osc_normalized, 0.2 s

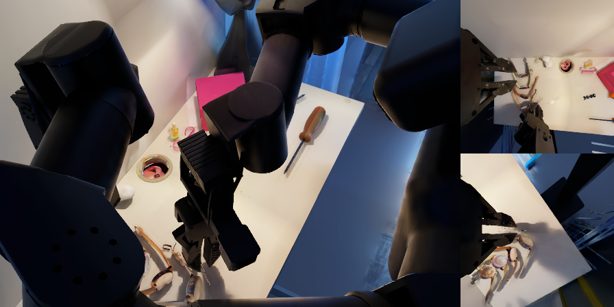R 334 92 25, 5 8 -100, 57 82 9, 16. L 481 146 164, 0 0 -100, -100 0 0, 22. Camera 83 448 818, 31 -57 -76, -88 -47 -1

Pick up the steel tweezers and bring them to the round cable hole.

[0.001, -0.002, -0.015, 0.000, 0.000, 0.000, 0.70, 0.000, 0.000, 0.000, 0.000, 0.000, 0.000, 0.60]
